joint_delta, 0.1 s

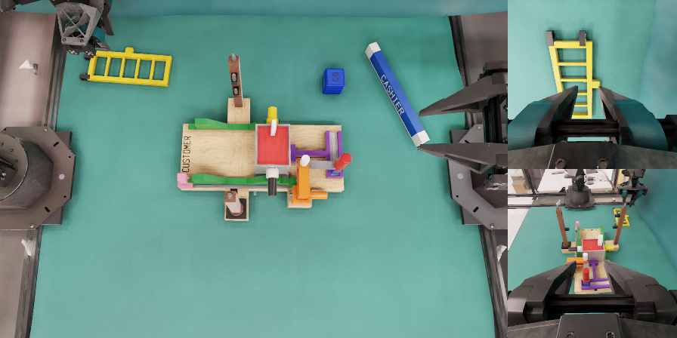R joints -6 -63 65 2 20 -2, 16 -215 248, 8 93 -37, 100 -8 1, 36. L joints 59 1 32 1 57 -116, 269 308 66, -1 2 -100, 100 -8 -1, 28. Camera -130 10 673, 22 0 -98, 0 -100 0

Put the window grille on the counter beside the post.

R500500500500500500501 L500541529501451503488
